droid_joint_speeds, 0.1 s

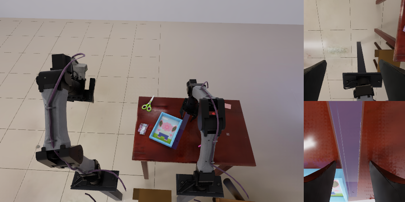R joints 4 124 90 -56 0 27, 371 -218 13, 0 0 -100, -39 -92 0, 55. L joints 10 85 112 -88 4 10, 271 301 320, 48 1 -88, -2 -100 -2, 87. Camera -169 -35 974, 56 3 -83, 5 -100 -1

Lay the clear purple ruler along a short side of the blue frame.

[0.02, -0.07, -0.01, 0.02, 0.09, 0.02, 0.41, 0.00, 0.00, 0.00, 0.00, 0.00, 0.00, 0.00]
